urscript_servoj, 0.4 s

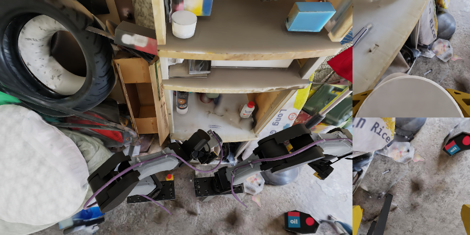R joints -83 107 83 -60 0 -24, 44 -518 594, 1 -11 -99, -86 -51 5, 93. L joints -59 68 26 -1 5 3, 152 -130 582, 30 -66 -69, -90 -43 1, 60. Camera -127 35 1349, 51 -3 -86, -8 -100 -2
servoj([-1.4497, 1.8637, 1.4516, -1.0464, -0.0004, -0.4145]) # right
rq_move(0) # right
servoj([-1.0307, 1.1945, 0.4578, -0.0195, 0.0793, 0.0587]) # left
rq_move(89) # left

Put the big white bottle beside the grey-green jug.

servoj([-1.0821, 1.1331, 0.6281, -0.1609, -0.0726, -0.0784]) # left
rq_move(201) # left
